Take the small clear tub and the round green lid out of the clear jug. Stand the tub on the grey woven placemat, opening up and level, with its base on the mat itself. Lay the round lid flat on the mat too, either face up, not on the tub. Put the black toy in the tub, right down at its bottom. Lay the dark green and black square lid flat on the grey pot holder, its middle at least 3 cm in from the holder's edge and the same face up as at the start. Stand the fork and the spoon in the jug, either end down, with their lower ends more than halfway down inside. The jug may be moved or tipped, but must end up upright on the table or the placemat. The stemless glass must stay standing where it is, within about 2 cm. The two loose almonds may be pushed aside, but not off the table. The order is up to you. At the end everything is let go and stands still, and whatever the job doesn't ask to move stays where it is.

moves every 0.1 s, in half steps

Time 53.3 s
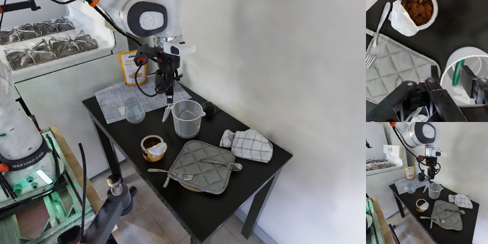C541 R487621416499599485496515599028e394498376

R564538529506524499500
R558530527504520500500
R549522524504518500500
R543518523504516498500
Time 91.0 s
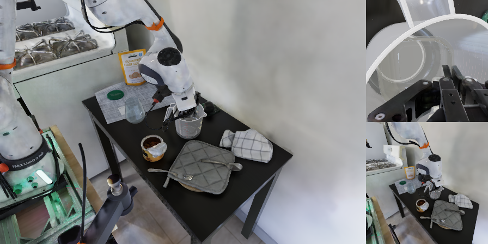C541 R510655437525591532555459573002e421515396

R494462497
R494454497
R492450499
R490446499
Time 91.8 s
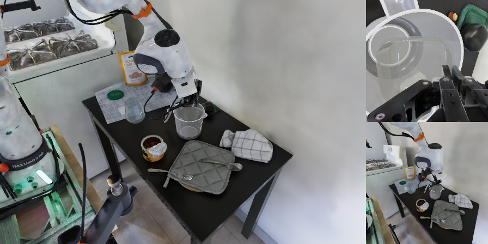C541 R511640436527591531554459573002e412508391

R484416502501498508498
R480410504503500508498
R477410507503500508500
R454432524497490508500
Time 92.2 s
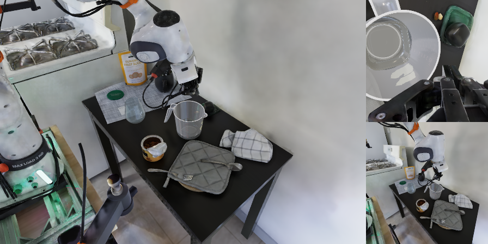C541 R511627437527591532553458574000e405503386

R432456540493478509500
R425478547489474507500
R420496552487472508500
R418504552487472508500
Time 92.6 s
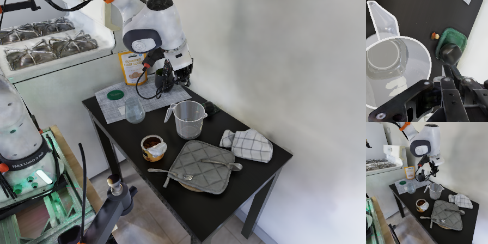C541 R502622445522593531544462582000e399501383

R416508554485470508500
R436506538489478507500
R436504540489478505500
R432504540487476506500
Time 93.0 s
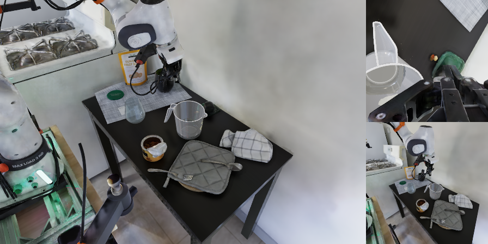C541 R492623453517594529533467589000e397500384

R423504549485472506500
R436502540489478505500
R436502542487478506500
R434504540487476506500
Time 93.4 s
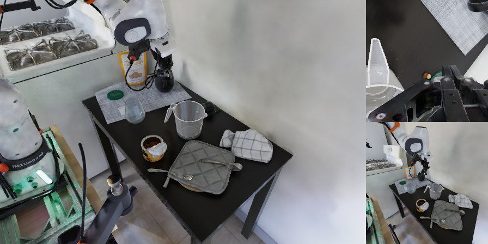C541 R484624460514596526522471593000e396500384

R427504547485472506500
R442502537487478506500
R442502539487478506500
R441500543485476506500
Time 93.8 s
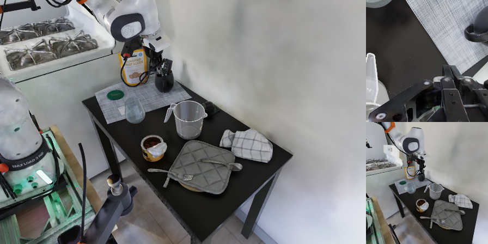C541 R474625467510597523510476597000e394500385

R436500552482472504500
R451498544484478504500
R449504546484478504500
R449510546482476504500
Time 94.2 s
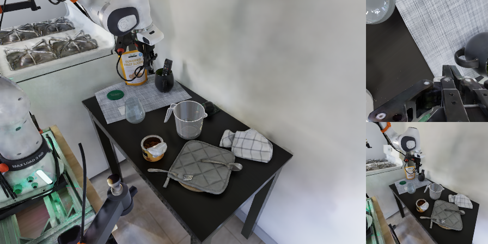C541 R463624475506598519496482598000e393500387

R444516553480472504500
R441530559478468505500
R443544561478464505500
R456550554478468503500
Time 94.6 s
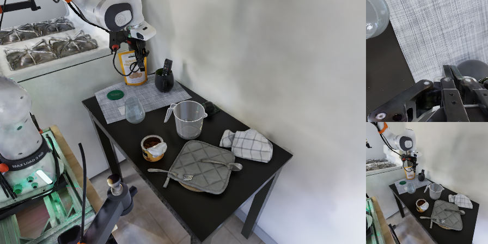C541 R452627483503599513481488597000e393501391

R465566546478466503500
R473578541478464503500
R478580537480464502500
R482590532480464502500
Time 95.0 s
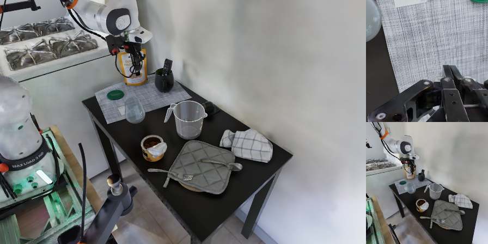C541 R445637488501600506465495594000e395505400

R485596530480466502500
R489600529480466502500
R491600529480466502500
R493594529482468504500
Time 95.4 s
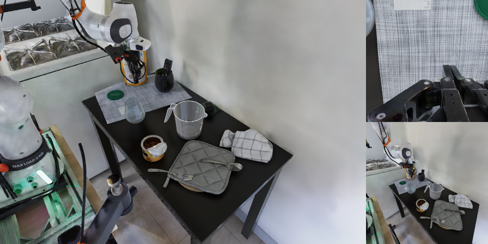C541 R441649490500600498451502587000e399510409

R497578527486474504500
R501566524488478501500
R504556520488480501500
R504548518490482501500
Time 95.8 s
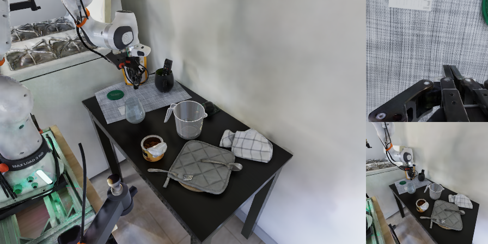C541 R439658492500600494442505582000e401516415

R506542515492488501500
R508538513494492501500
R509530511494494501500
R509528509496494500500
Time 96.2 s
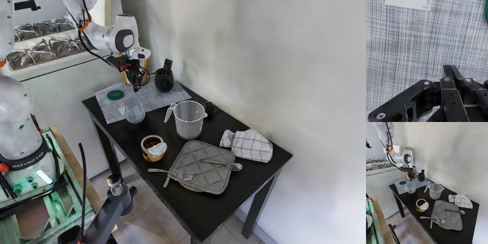C541 R439662493499600492440506580000e402518418

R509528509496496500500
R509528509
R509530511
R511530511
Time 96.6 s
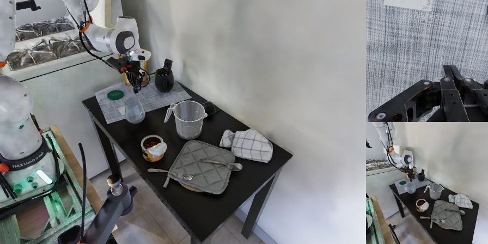C541 R439664493499600491440507580000e403519419

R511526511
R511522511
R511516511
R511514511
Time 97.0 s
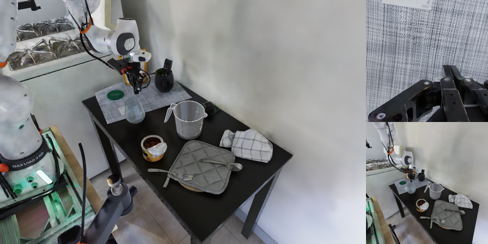C541 R439665493499600491439507579000e403520420

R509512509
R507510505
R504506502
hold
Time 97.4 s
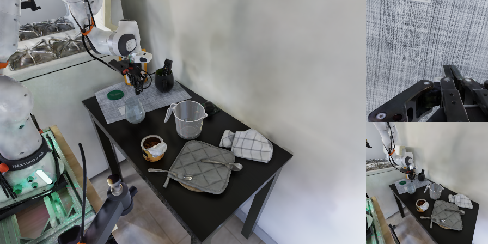C541 R440667495500600491439507579000e404522421

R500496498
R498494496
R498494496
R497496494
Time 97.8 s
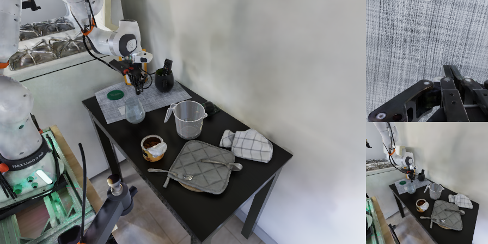C541 R440667495500600491439507579000e405522421

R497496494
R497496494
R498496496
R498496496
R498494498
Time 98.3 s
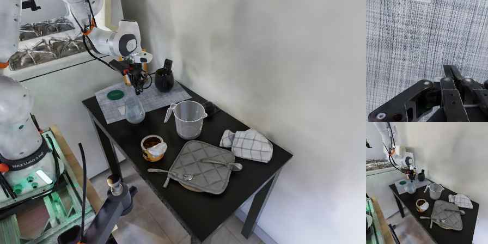C541 R440667494499600490439507579000e405522421

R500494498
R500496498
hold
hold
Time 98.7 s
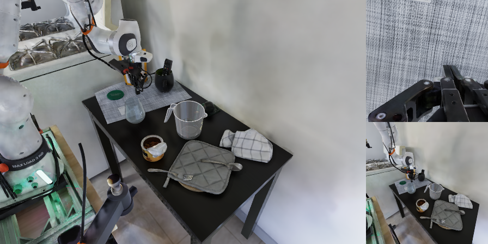C541 R440667495499600490439507579000e404522421

hold
hold
R503468494504508500520
R507436487508518499520
R512392480514532498518
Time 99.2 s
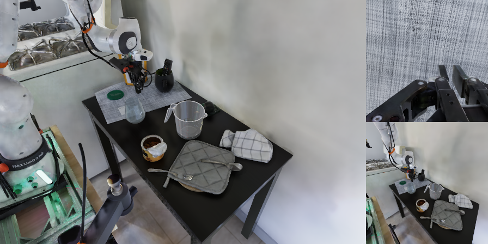C541 R442663495500600492441507581014e404520418

R511360473518542500510
R516350462522548501500
R518352452522552501500
R533374436524554501500
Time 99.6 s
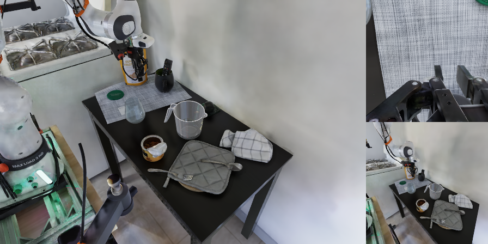C541 R446642491501600502460498592020e399509405

R544396426522554501500
R553432423522550501500
R560458426520546500500
R561476434520542500500
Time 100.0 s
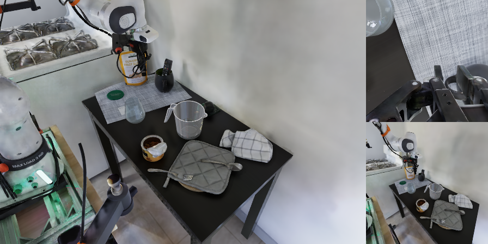C541 R455630480502600510482491598020e395502393

R563490440520538498500
R566496444520536498500
R570498443520536498500
R552498460518528498500
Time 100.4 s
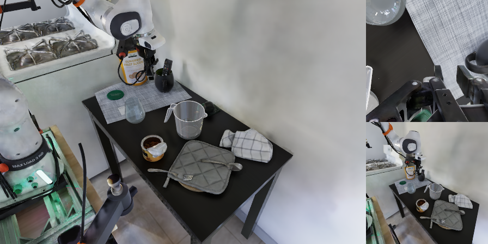C541 R465629470505599516498484599020e395501388

R554498459518526498500
R559498457518526496500
R570498447518528496500
R557498457516522496500
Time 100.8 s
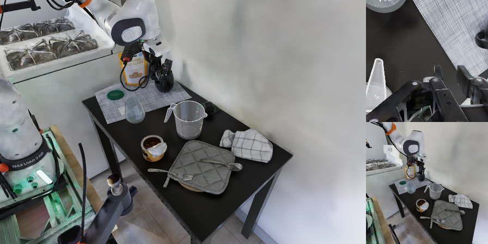C541 R472629464507598520510479597020e395501386

R561496455516522496500
R563496452515524494500
R572496445517528494500
R559498455513522494500
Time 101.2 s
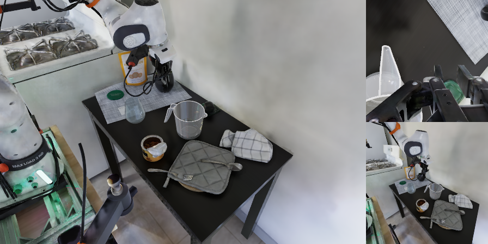C541 R482629456510596525522473594020e397500385

R563500450513524494500
R569502450513526494500
R578506442515530494500
R565508454511522495500
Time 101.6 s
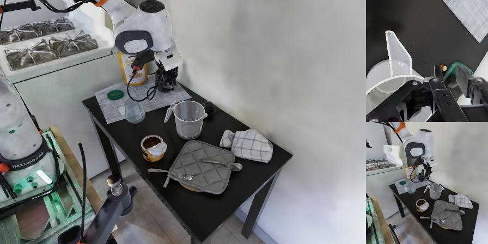C541 R490628448513595530533468589020e398501383

R567520452511524493500
R571528453511526493500
R568532458509524493500
R566536458507524493500
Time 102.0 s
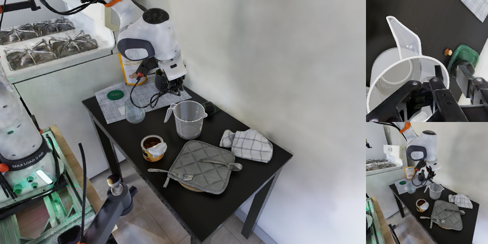C541 R496630442517593533542463583020e400501384

R564534464507522493500
R559530473505518493500
R554530478505516493500
R550528482503514494500
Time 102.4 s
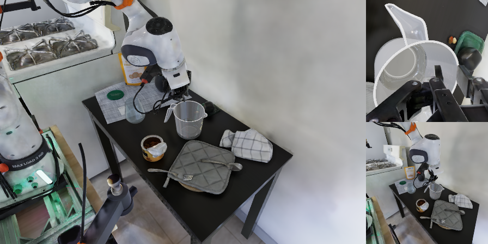C541 R500634437520592535548460578020e404503385

R546526484503514494500
R541522489501510494500
R539520489501510494500
R537520488501510492500
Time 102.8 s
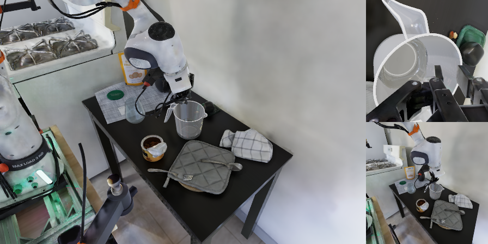C541 R503635436521591536550459576020e406504386

R537520488501510492500
R537522486499510494500
R536522484499510494500
R533520488499508494500
